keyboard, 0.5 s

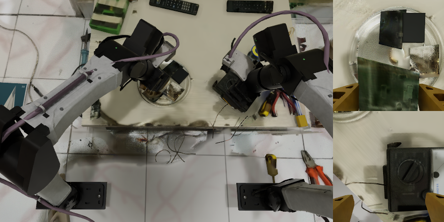R 205 616 229, -23 95 19, 66 1 75, 73. L -39 647 283, 26 93 27, 74 -2 -68, 54. Camera 743, 0 97 25, 100 0 0

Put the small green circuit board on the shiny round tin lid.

R> d19 r5 s3 q8 j1 L> d4 f11 s2 x41
